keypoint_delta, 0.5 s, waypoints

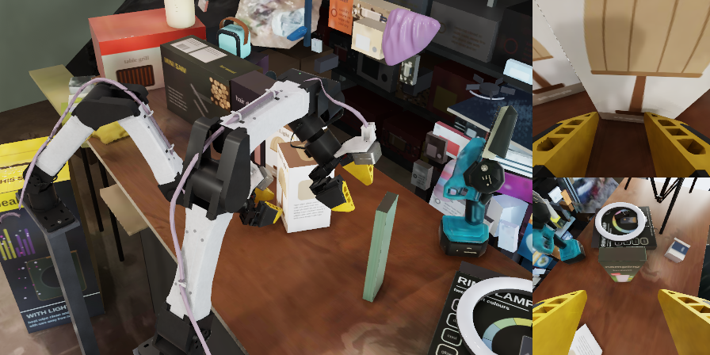R 175 642 830, 61 71 -34, -48 0 -88, 90. L 18 843 1043, 89 34 32, 33 2 -94, 57. Camera 884, 0 59 81, 100 0 0

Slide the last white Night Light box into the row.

R500500500502500504498500496 L550502468489496565458499539
